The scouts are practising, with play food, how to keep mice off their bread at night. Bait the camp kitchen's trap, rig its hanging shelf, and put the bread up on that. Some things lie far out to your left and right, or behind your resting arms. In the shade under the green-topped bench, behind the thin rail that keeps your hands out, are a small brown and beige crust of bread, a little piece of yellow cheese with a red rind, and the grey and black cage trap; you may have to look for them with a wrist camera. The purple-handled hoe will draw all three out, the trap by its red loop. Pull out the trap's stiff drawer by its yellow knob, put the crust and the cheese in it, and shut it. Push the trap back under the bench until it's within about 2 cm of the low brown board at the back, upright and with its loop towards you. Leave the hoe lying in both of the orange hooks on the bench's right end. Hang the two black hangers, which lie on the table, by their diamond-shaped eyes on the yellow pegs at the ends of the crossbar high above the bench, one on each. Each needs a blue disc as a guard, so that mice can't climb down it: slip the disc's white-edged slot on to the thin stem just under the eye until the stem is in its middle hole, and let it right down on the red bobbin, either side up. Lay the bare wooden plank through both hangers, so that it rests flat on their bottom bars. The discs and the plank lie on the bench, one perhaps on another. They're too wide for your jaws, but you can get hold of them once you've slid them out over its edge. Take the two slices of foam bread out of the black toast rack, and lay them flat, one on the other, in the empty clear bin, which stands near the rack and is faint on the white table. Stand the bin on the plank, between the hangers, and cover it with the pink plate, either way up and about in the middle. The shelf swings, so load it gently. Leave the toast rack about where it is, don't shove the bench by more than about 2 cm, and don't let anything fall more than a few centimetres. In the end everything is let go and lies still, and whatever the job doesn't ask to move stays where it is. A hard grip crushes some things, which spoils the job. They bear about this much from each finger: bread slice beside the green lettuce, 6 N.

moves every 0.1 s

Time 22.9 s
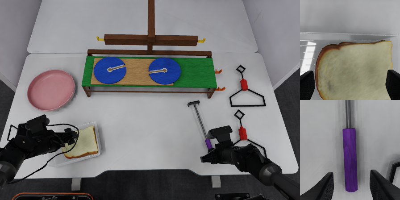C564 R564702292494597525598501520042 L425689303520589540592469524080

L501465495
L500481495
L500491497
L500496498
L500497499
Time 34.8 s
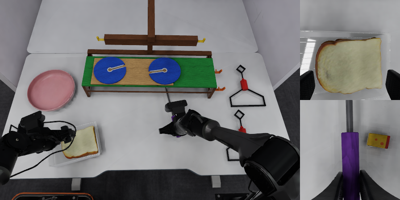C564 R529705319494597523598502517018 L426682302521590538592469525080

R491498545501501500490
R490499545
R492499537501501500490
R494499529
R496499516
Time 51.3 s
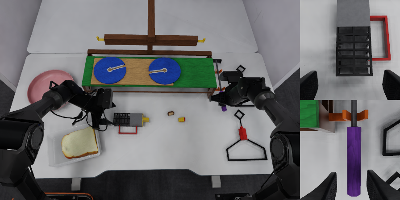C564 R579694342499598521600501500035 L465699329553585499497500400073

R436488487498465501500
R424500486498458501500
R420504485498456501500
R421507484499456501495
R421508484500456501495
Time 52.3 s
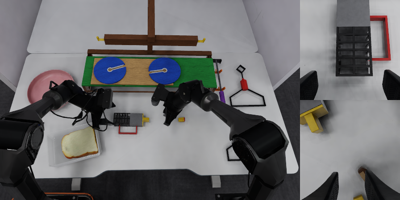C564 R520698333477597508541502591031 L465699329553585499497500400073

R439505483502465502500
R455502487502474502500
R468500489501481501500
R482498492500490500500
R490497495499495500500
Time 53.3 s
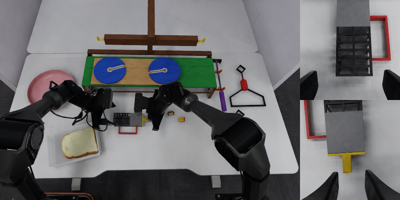C564 R502700329473596501507501600031 L465699329553585499497500400073

R497498498
R498499499
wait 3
R499506499 L503506499
R497512499 L507512498
R496519498500499499500 L510519498
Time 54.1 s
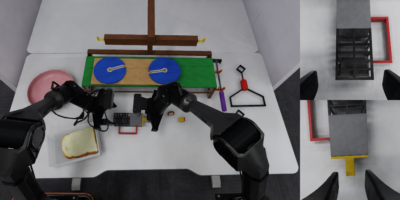C564 R501701328473596500506502600031 L467700329554584499497500400073

R495524498 L511524496
R495523499 L510522496
R497520499501499500500 L508519496
R498513500 L504512498
R499507500 L501507498
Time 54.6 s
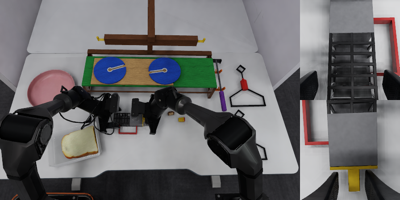C564 R499708327474597499504502600031 L470707328554584499497500400073

R500504501501500500469 L499504498499499501460
R501503501501500500469 L499503498499499501460
R501503501501500500484 L499503498499500500472
R501503500500500500489 L498502499500500500483
R501503500500500500489 L498502499500500501483
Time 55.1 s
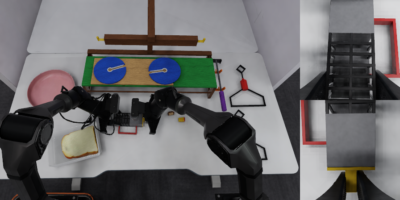C564 R499708327474597499505502600012 L471707328554584498497500400048

R501503500501500500489 L498502499499499501483
R507503500 L499502499
R512503500 L499502499
R517503500 L499502499
R522503499 L499502499
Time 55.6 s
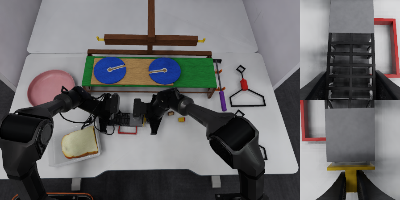C564 R501708327472596501506501600012 L471707328554584499497500400048

R523503499499498498490 L499502499
R523503499499498498490 L499502499
R524503499499498498490 L499502499
R525503499 L499502499
R524503499 L499502499
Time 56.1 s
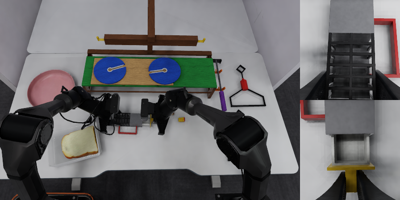C564 R508708327472596500506501600012 L471707328554584499497500400048

R522503499 L499502499
R517503499 L498502499
R512502499 L498502499
R508502499 L499502499
R507503499 L499502499
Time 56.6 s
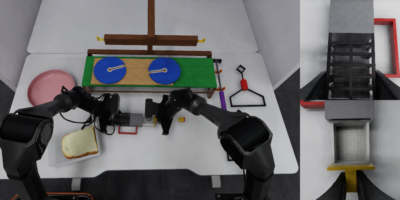C564 R511708327472596500506501600012 L471707328554584499498500400048

R507502499 L498502499
R507502499 L498502499
R506502499 L498502499
R506502499 L498502499
R506502499 L498502499
R505502500 L498502499
R504502500 L498502499
R503502500 L498502498
R503502500 L498502498
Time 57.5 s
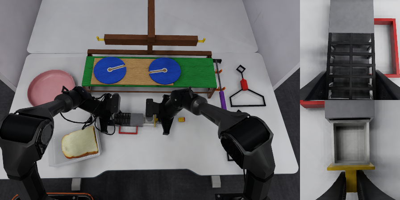C564 R512708327472596500505501600012 L471707328554584499498500400048

R501501500500500499515 L498502498500501500525
R500500499500500500515 L498502498500501500525
R499500500500501500512 L498501499500501500518
R494497502 L500497502
R494487502500503502500 L496488503
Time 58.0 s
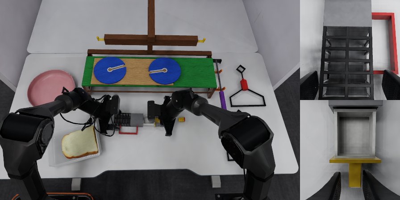C564 R514710326475597499502501600025 L470709327553585497498498400072

R497479502500503502500 L492480502
R507468504500503501500 L489463502
R517459506501503500500 L488449502
R534465509501503498500 L493442503501502498500
R547474511502502495500 L497442502501503499500
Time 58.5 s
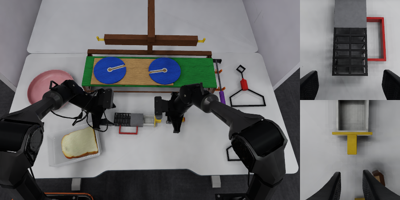C564 R523701327478598499502502600025 L465696328553585498497499400072

R550485510501501494514 L500453500
R546492508501501494514 L501464499
R525499506501501497508 L501478499
R508504504 L501486500
R496502504 L501490500
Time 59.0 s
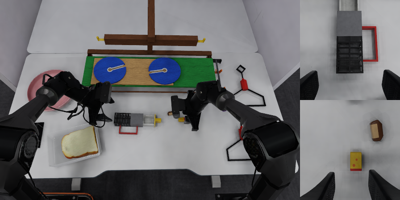C564 R539702327486599497500503600039 L465687328552585496496498400072

R492499504501503502500 L502491501
R492497506502503502500 L502491501
R492496506502504502500 L502491501
R491495506502504502500 L502492501
R491495506502504502500 L501495500
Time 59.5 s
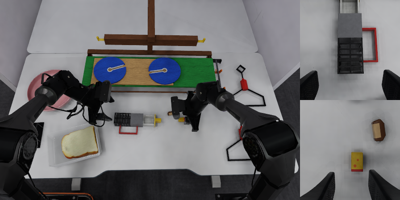C564 R539703327486599497500503600039 L465685328553585497495499400072

R492495505502503502500 L501497500
R494496505502502502500
R494496504
R495497502
R497498501
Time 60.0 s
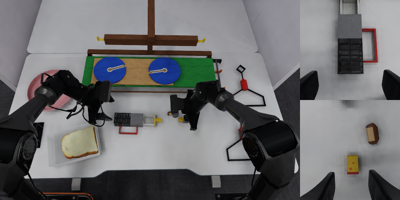C564 R538702329485599499502501600039 L465685328553585497495499400072

hold
hold
hold
R500507501
R500515502500501500500
R499522501
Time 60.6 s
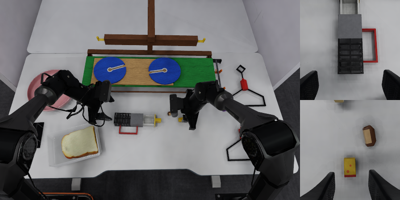C564 R537703330484599501503500600039 L465685328553585497495499400072

R499527499
R500526496
R499524495
R500516495
R501511495
